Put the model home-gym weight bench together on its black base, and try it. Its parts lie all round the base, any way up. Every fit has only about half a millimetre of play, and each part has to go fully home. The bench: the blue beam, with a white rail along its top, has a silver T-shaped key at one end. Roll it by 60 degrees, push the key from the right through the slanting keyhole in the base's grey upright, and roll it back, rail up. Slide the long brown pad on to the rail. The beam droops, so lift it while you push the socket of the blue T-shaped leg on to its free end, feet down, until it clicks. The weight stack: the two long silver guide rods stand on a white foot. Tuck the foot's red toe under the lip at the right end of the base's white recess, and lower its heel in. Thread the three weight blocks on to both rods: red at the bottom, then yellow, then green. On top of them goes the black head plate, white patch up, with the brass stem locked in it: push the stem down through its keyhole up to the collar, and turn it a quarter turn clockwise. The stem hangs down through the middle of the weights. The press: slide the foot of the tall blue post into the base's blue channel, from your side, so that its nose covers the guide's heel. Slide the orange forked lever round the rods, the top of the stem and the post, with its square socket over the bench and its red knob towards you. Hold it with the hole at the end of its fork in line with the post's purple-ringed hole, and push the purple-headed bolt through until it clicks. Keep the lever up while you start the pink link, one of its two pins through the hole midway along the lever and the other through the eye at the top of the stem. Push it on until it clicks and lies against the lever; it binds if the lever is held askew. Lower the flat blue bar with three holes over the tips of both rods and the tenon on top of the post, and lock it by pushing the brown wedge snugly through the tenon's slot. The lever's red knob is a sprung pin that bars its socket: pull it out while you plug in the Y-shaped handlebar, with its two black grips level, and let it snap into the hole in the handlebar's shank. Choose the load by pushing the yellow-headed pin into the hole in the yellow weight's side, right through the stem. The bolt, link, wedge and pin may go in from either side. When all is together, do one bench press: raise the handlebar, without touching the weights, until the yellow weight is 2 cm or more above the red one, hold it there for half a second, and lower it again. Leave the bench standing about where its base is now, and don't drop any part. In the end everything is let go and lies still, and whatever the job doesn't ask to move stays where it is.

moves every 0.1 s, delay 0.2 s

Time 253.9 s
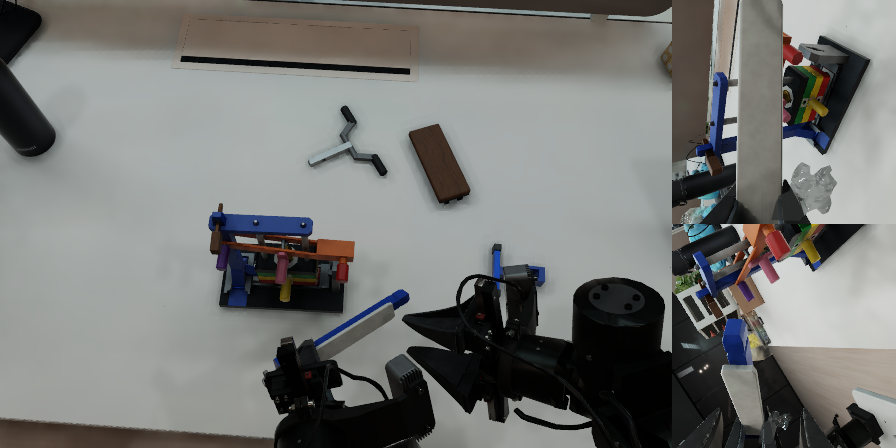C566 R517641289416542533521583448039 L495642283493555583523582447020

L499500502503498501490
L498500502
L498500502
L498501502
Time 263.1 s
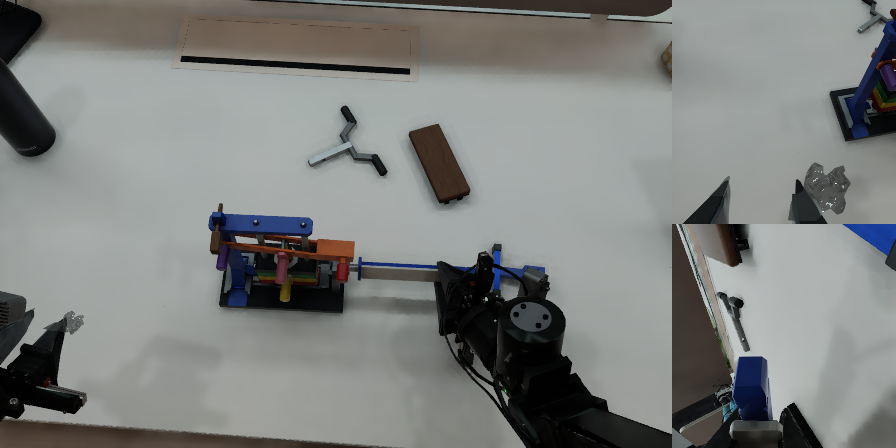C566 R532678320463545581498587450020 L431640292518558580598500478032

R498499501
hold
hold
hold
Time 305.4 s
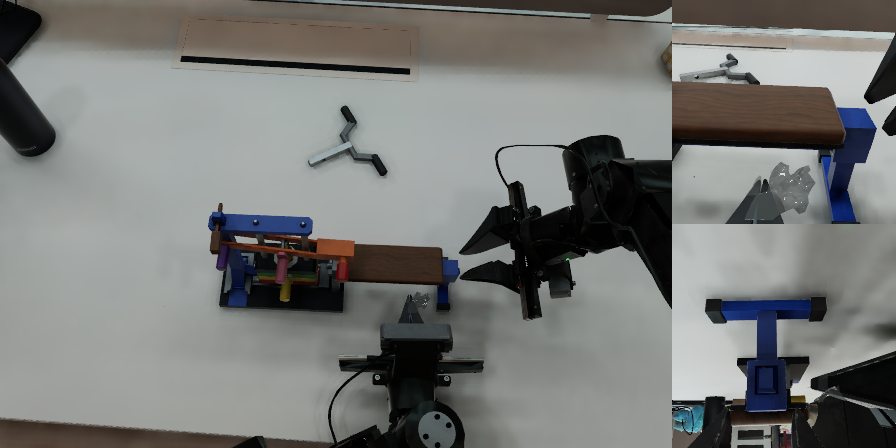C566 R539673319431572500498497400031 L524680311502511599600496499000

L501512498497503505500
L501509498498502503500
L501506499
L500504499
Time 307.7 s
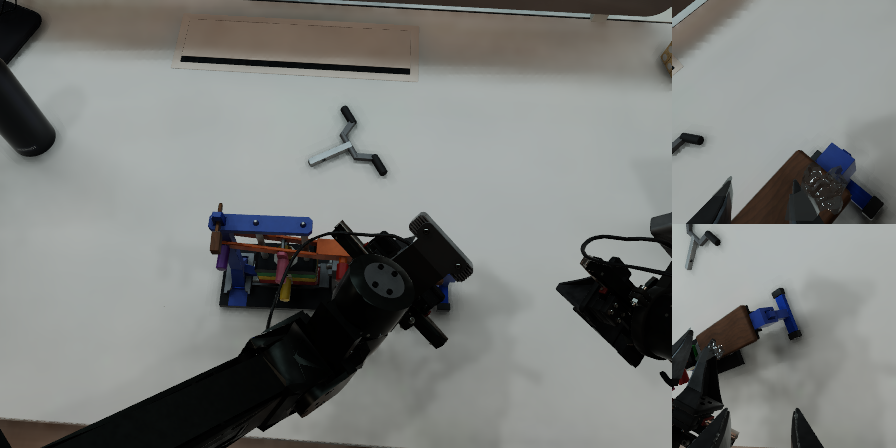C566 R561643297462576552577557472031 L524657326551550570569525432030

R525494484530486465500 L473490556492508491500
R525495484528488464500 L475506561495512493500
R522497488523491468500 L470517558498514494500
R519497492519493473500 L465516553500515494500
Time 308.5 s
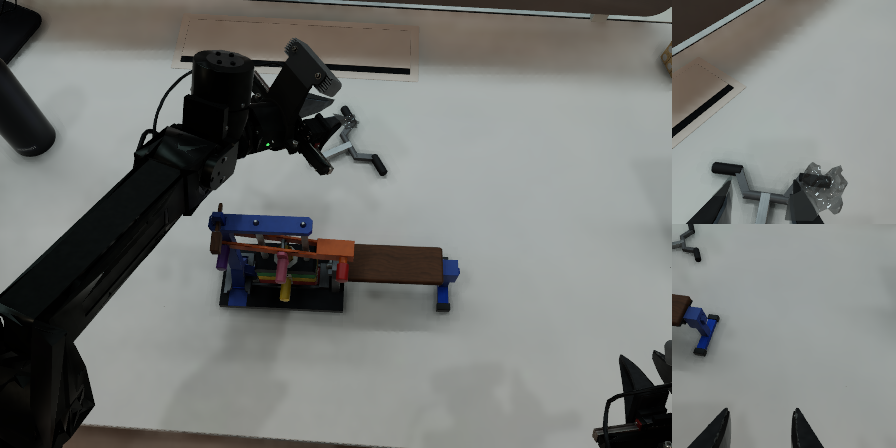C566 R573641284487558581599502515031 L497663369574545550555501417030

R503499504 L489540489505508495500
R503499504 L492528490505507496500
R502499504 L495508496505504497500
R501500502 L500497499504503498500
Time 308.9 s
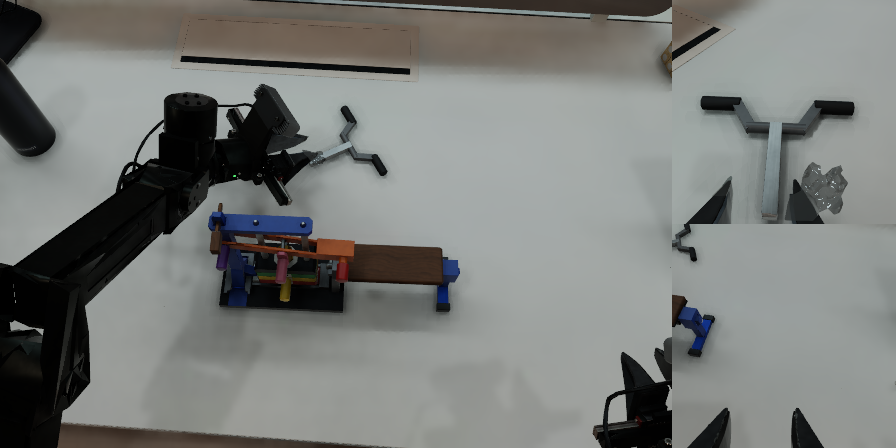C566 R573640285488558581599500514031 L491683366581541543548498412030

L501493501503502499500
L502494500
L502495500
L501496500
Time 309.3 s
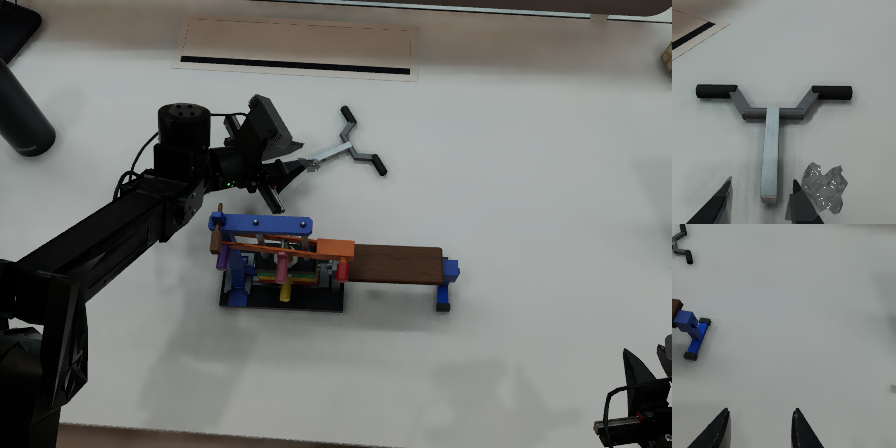C566 R574640285489557581599500514031 L490683366582539543547499412030

L501496500
L501496500
L500497501
L500498501
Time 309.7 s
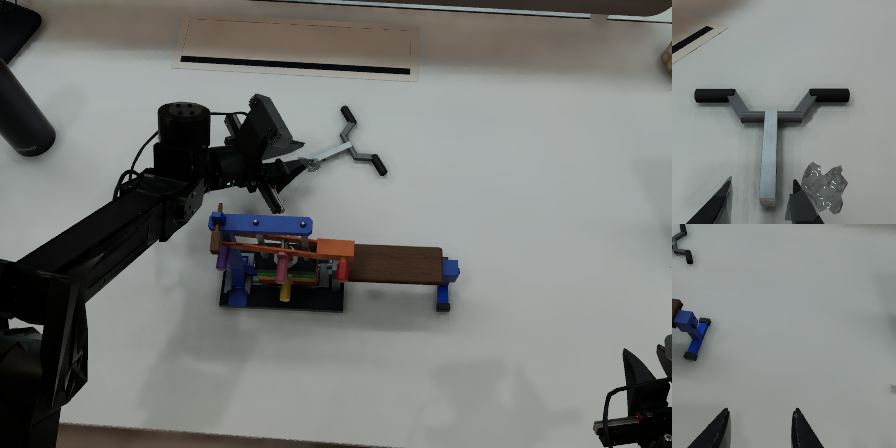C566 R574641285489557581599500514031 L490683366582539542546499411030

hold
hold
hold
L506506503
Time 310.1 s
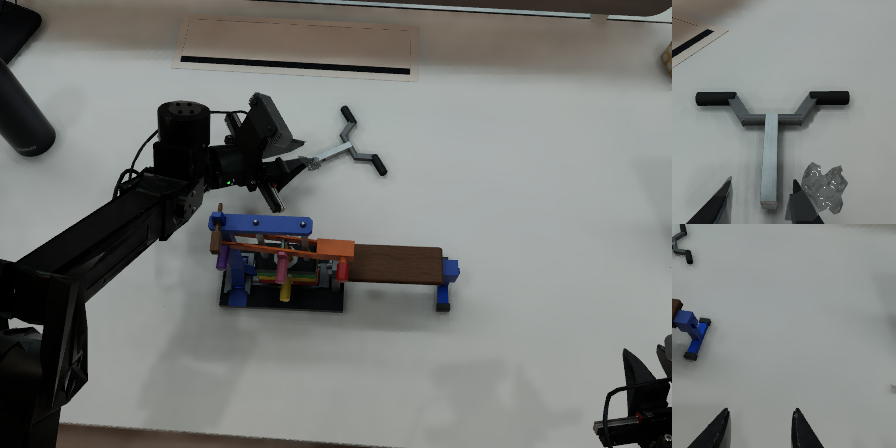C566 R574641285489557581599500514031 L490682366582538542546500411030

L512510506
L512512505
L510513504
L507510506
L506509506
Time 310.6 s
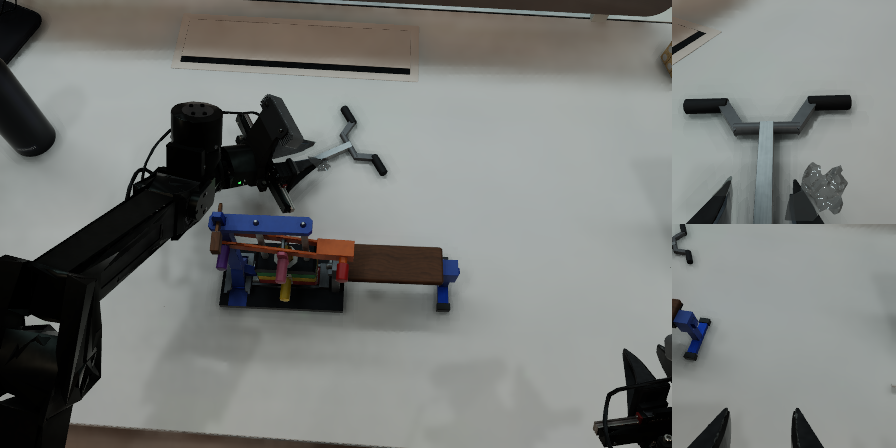C566 R574641285489557581599500514031 L495685367583537541544501410030

L506509504
L504507502
L504506502
L504506504
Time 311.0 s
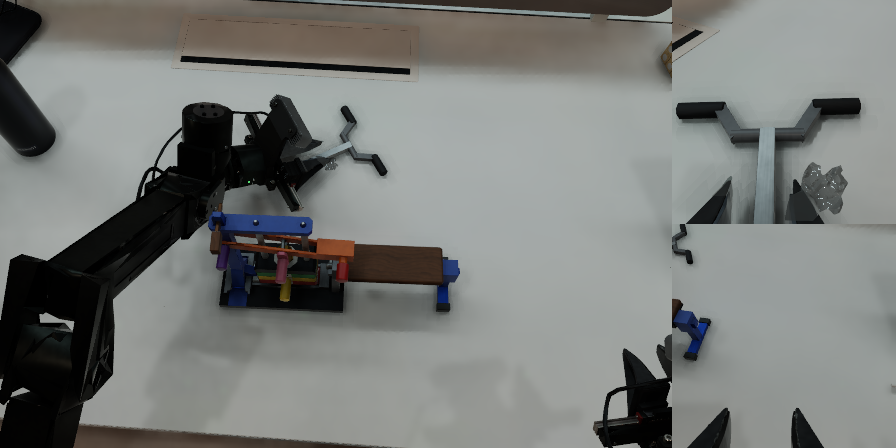C566 R574641285489557581599500514031 L497687369583537541544501410030

L505506504
L505507502
L502506501498498500500
L500505501
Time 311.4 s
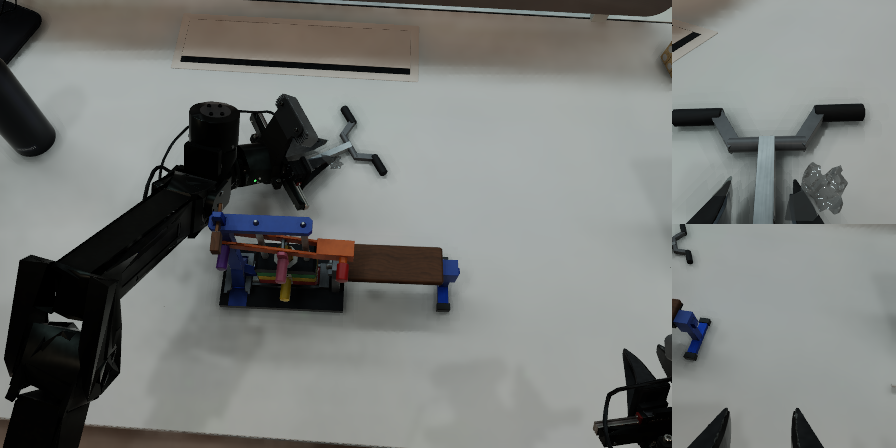C566 R574641285489557581599500514031 L499688370583537542544502410030

L499504501
L499505501
L499505501
L499505501
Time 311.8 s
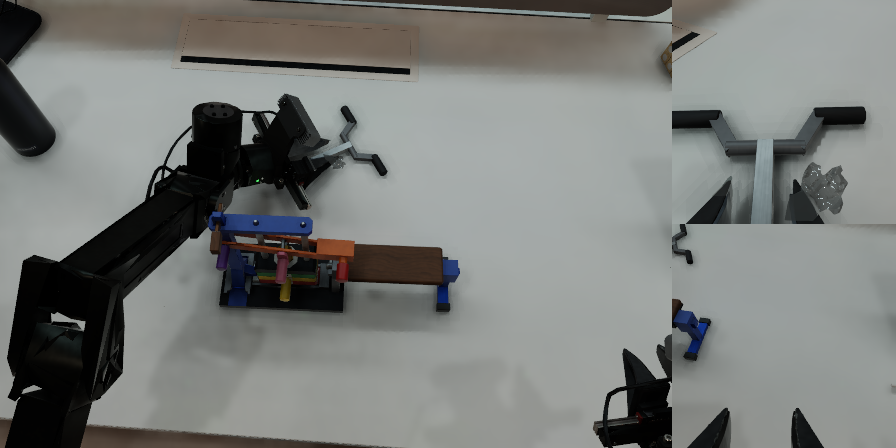C566 R574641285489557581599500514031 L499688370583537542545501411030

L499503500
hold
hold
hold
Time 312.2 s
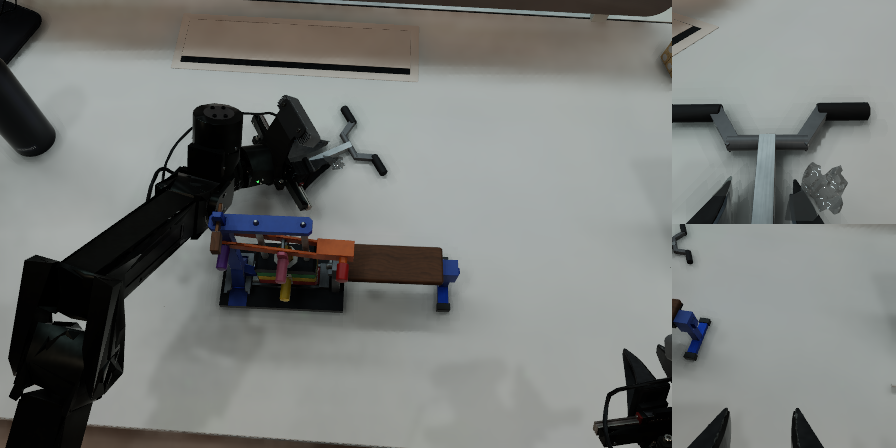C566 R574641285489557581599500514031 L499689370582538543546500411030

L500500500500500500470
L500500500500500500470
L500500500500500500484
L500500500500500500491
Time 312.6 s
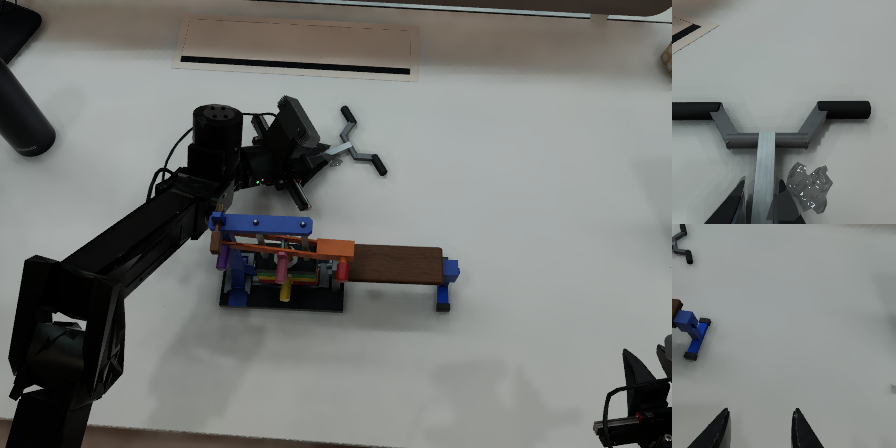C566 R574641285489557581599500514031 L499689370582538543546500411010

L500500500500500500491
L500500500500500500491
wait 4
L501486500
L501472500
L503451496499501501491
L506433494499502501491
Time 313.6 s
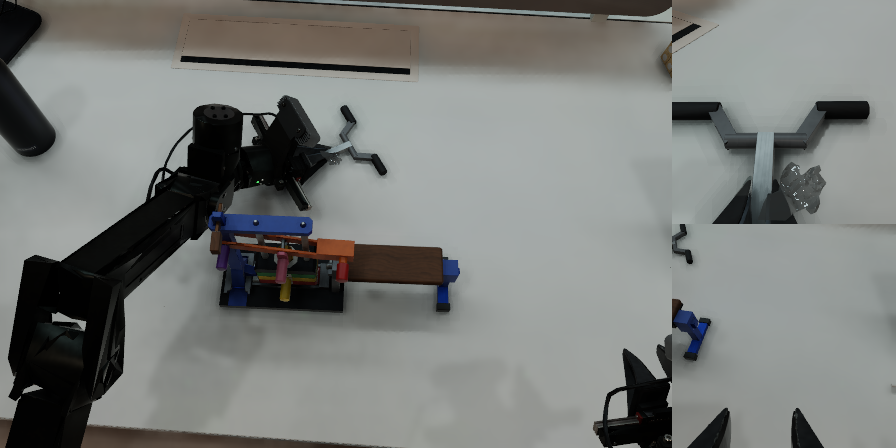C566 R574641285489557581599500514031 L499688370582539542546499411010

L510425485497503501491
L511429475495504502491
L513440461491505504491
L514447451489506505491
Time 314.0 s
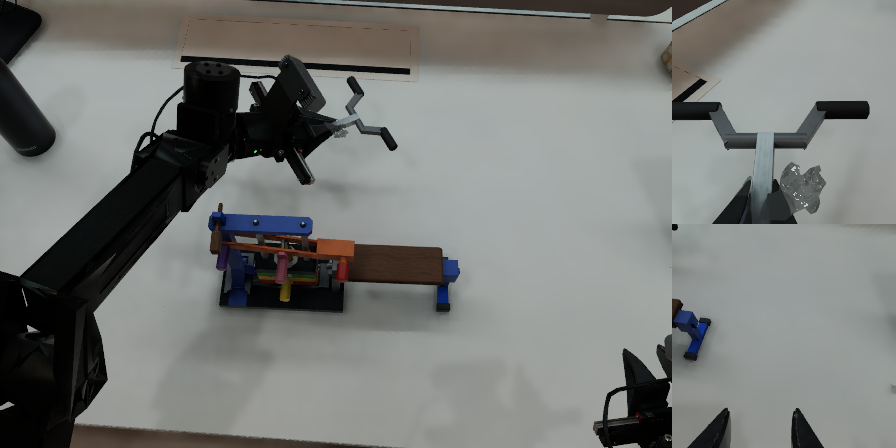C566 R574641285489557581599500514031 L502662365582541539544496410010

L512456442488507506491
L510461437488508507491
L506468434487508507491
L504472431487509507491
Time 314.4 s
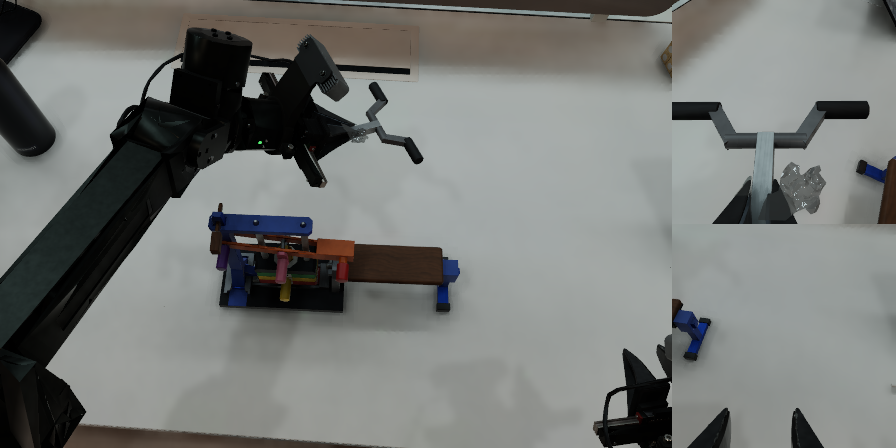C566 R574641285489557581599500514031 L507644346582552525537486408010

R487500501496492501500 L500477428487509507491
R474501502491484502500 L497482426487509508491
R457501501486473504500 L492492425487509508491
R447502497483467506500 L489500425487509508491
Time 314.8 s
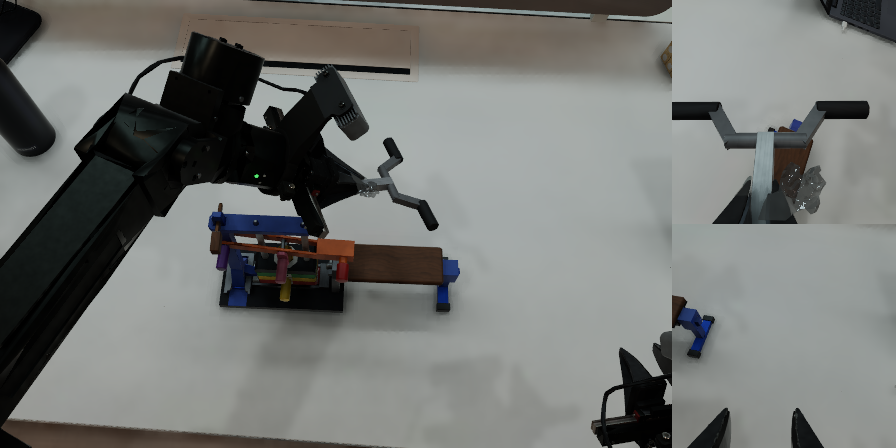C566 R570641287482561577598501521031 L507634320578562508529475408010

R441500493482464509500 L487512433489508507491
R440498489482464511500 L488520441491507506491
R439495486482464513500 L490522458494505504491
R438494484482465515500 L492519471497504502491
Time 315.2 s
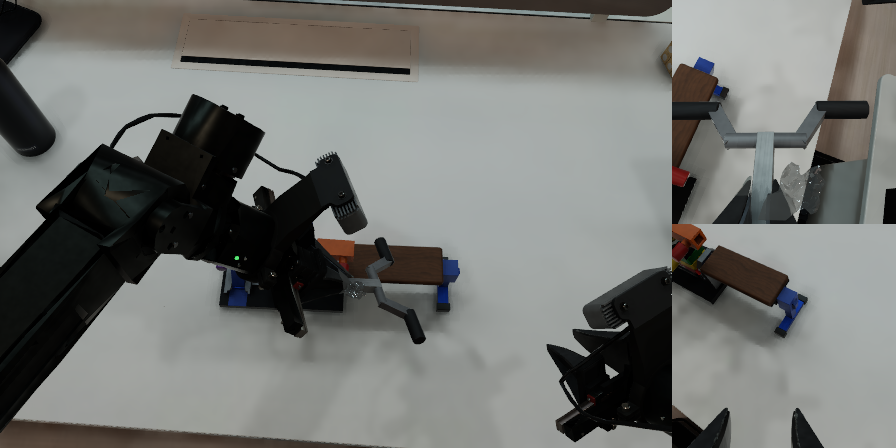C566 R549640287448571548579519558031 L502637294572569490523463410010

R440493482482469517500 L496509487
R442492482483472518500 L499501495
R455495484487480514500 L500497498
R466498487491487510500 L500498498
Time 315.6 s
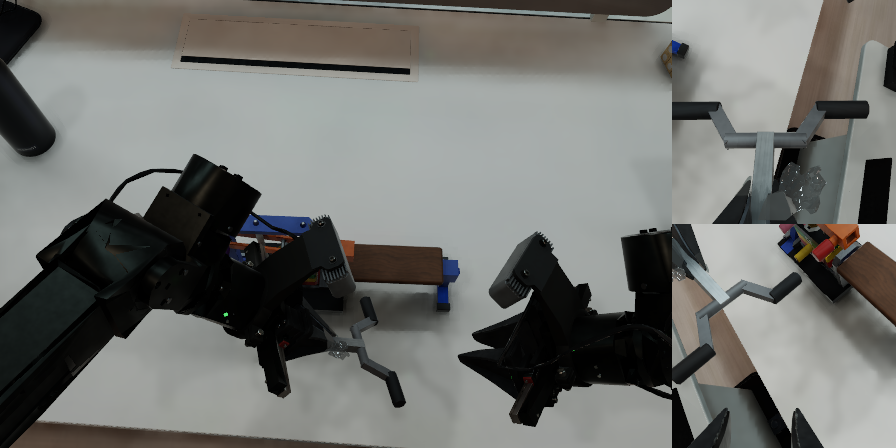C566 R527639284424564507546546576031 L500643287570571487522461410010

R482498492495494506500 L500498498
R492496496497498504500 L500498498
R498495497498500502500 L500498498
R499496497 L500498498
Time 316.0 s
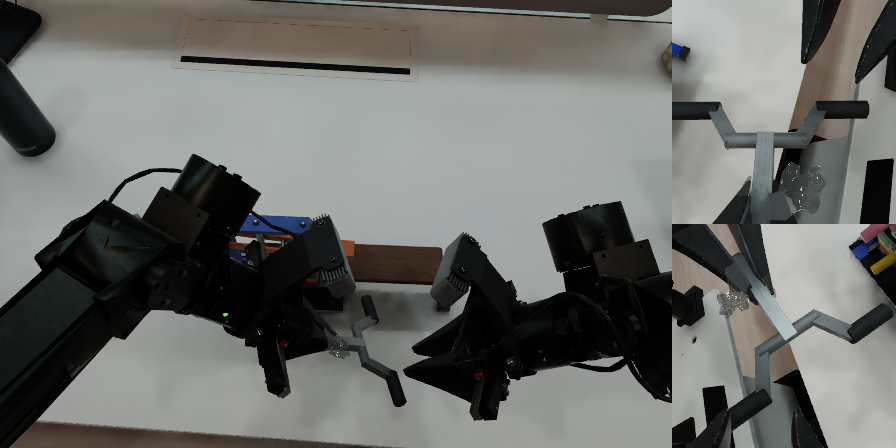C566 R518640282419559494534554577031 L500642287570570487521462410010

R499496497 L500499498
R499496497
R499497497
R499498498
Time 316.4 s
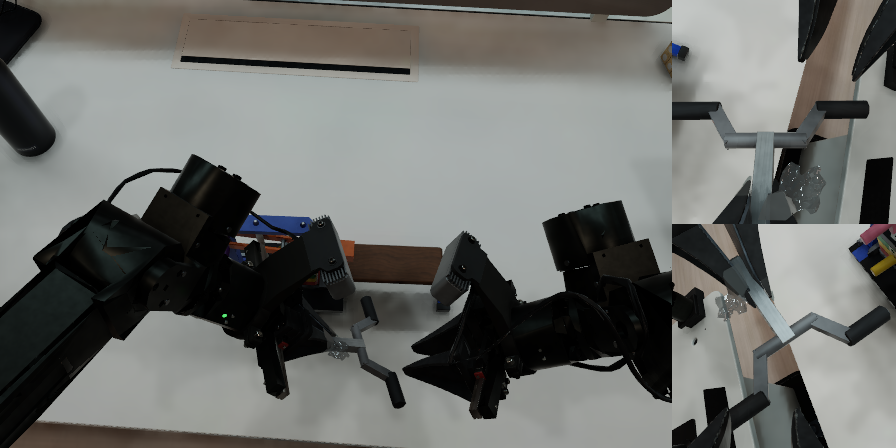C566 R518639282419558494534554577031 L500642286570570487521462410010

hold
hold
hold
hold
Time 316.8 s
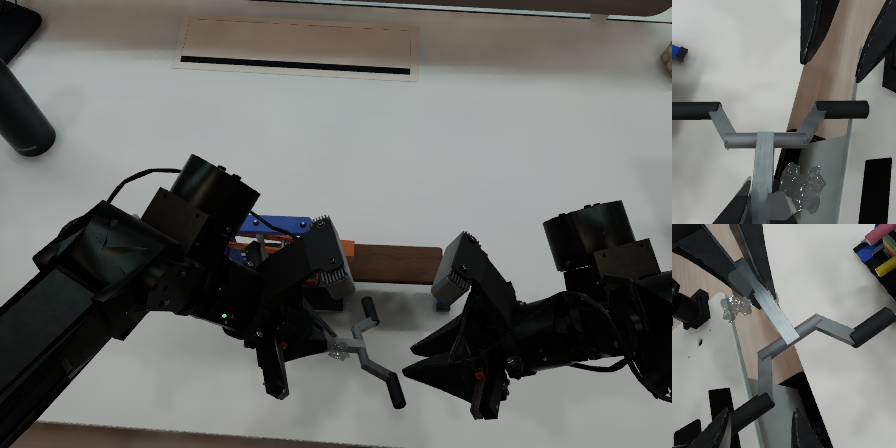C566 R518639281418558493533556576031 L500642286570570486521462410010

R493505499
R487508499
R487509500
R490508502501500499500
R492509503
R493509503
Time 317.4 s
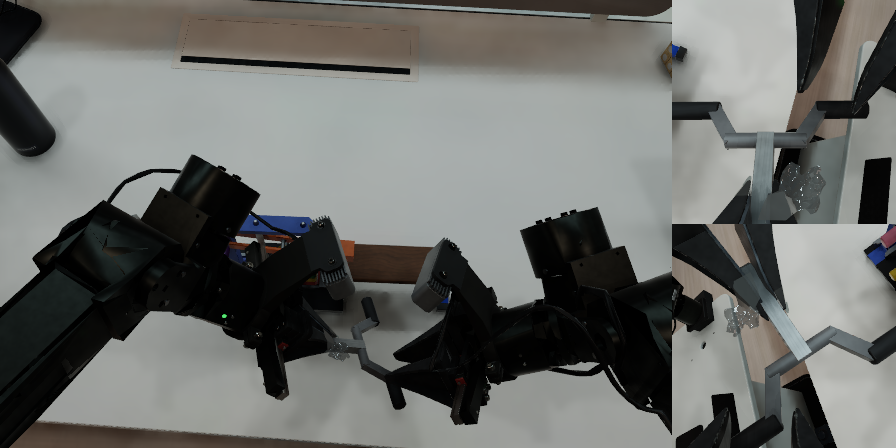C566 R513640280418556492531556577031 L500642286570570486521462410010

R494510503
R494509502
R495509502
R495509503
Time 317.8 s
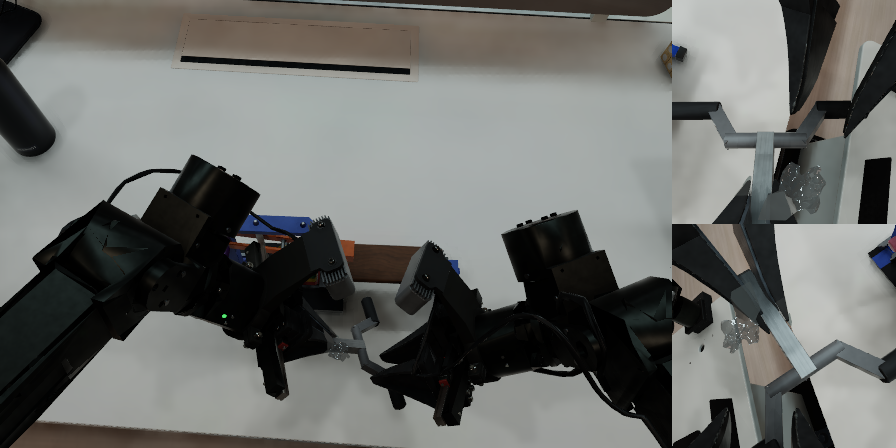C566 R510642280418557492531556577031 L500642286570570486521462410010

R496508503
R498507503
R500505503
R501505503
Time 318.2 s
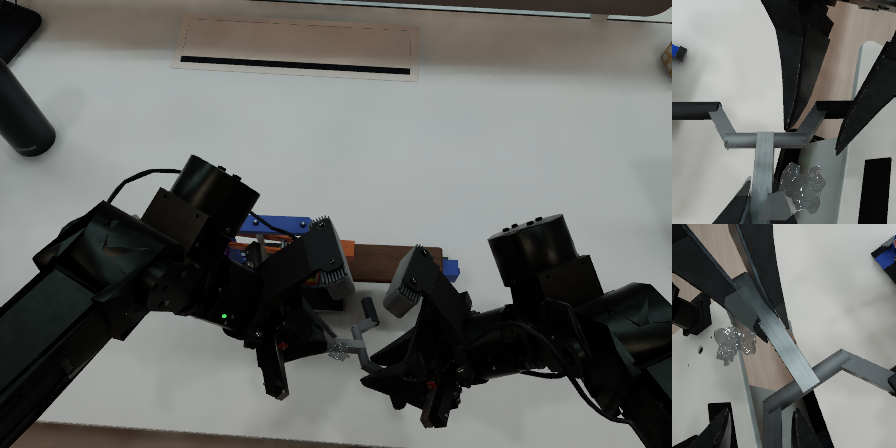C566 R508643280418557492531556577031 L500642286570570486521462410010

R501505503
R501505503
R501504502
R501502501
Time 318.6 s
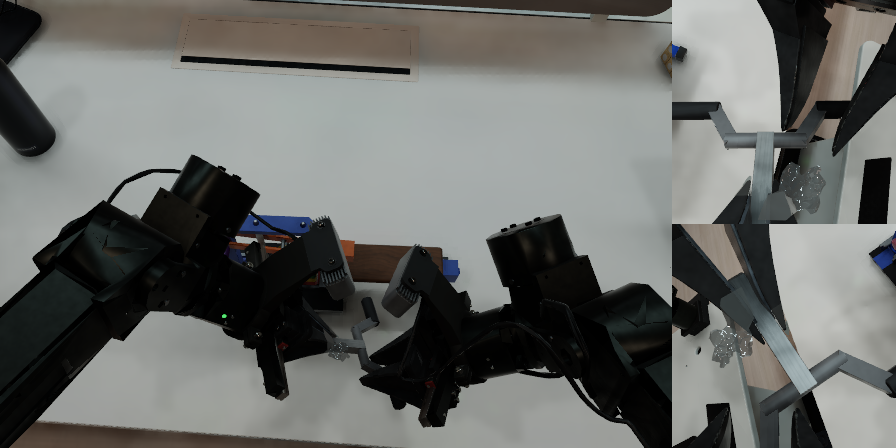C566 R508644280418557492532556577031 L500642286570570486521462410010

hold
hold
hold
R500500500500500500469
R500500500500500500469
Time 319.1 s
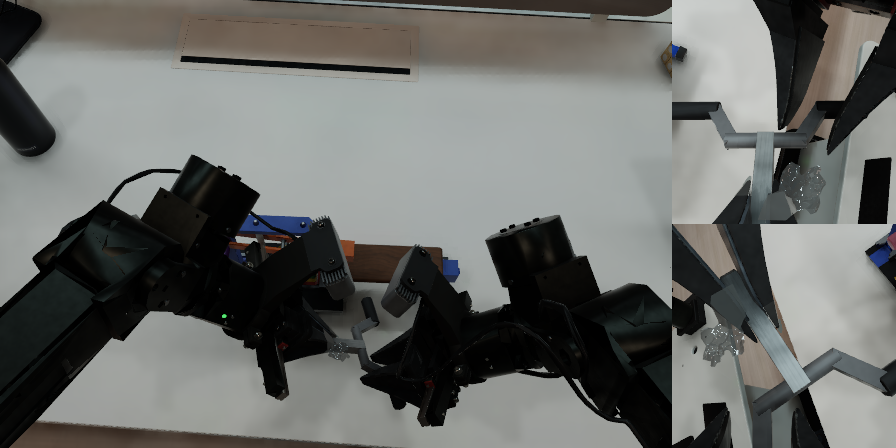C566 R509644280419558493532555577031 L500642286570570486521462410010

R500500500500500500483
R499499500500499501491
R499499500500499501491
R500499499500499501491
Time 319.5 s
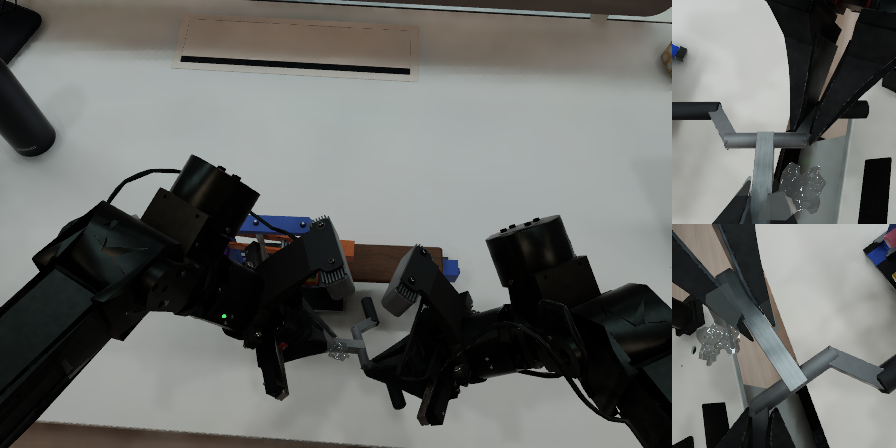C566 R509645281419558493533555576010 L500642286570570486521462410010

hold
hold
hold
hold
L500499500500500500514
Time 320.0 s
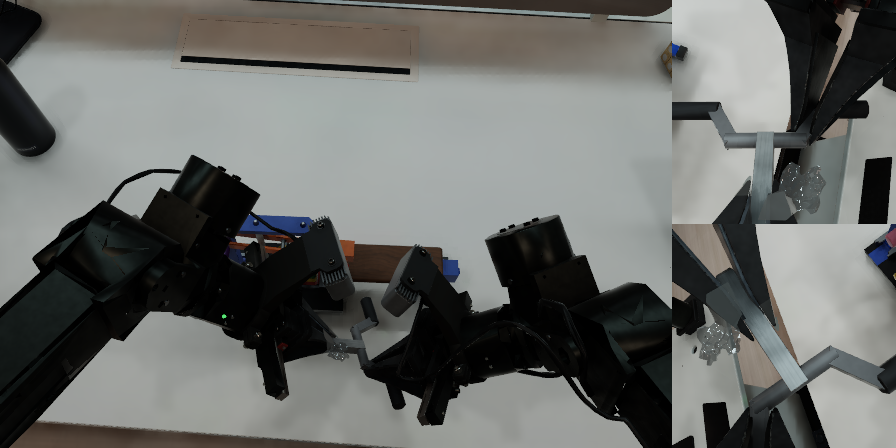C566 R509645281419558493533556576010 L500642286570570486521462410010

L500499500500500500514
L500500501500499500511
hold
hold
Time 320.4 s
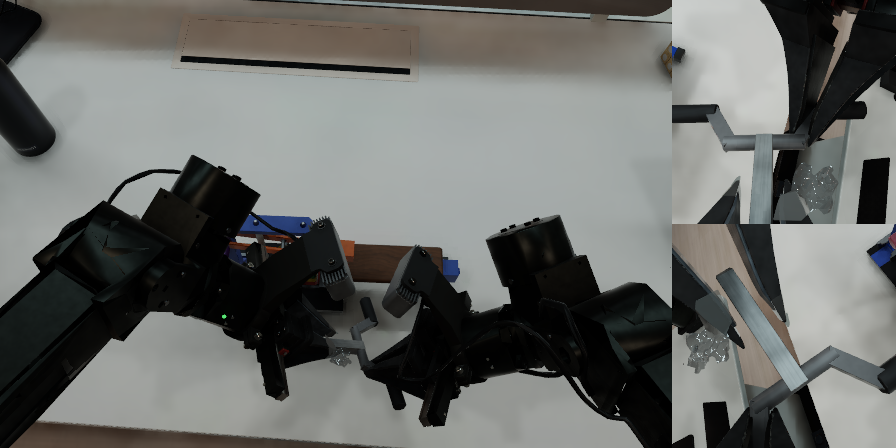C566 R509645280419557492532555577010 L500642286570570486520461410022

hold
hold
L491493502
L483484503
L478479503
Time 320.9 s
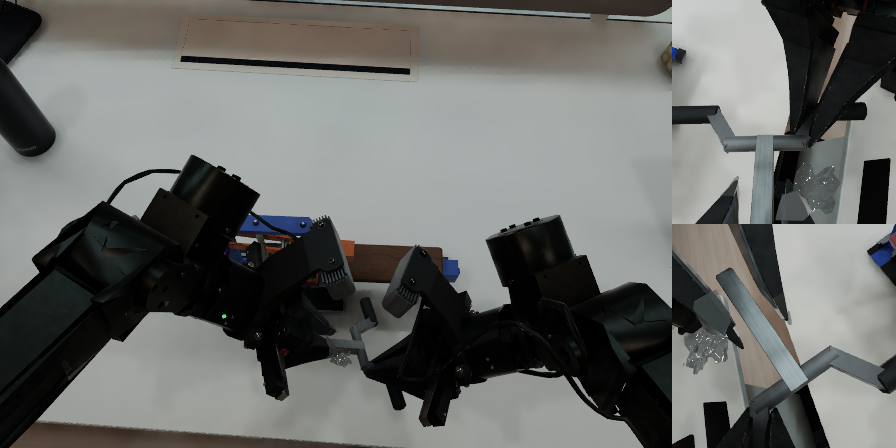C566 R509645280419557492532556577010 L500641286570570486521461410023

L479480501
L488488498
L496496497
L501499497
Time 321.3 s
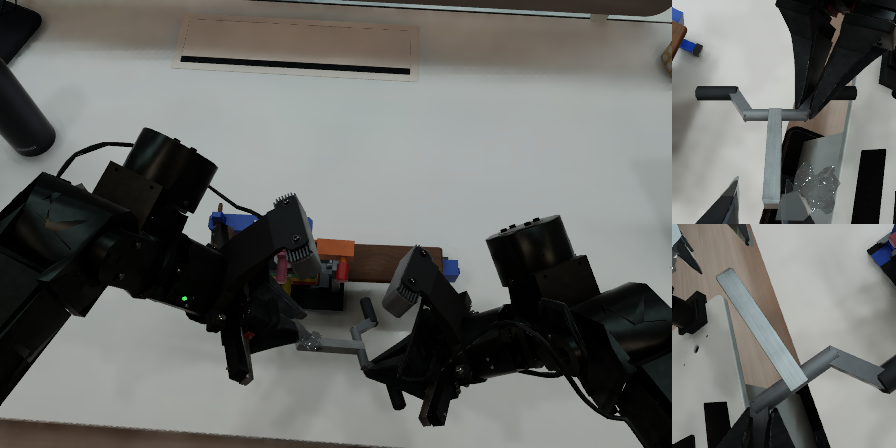C566 R509645280419557492532556577010 L492634288570570488523462410023

L501499498
L501499498
L501499498
hold
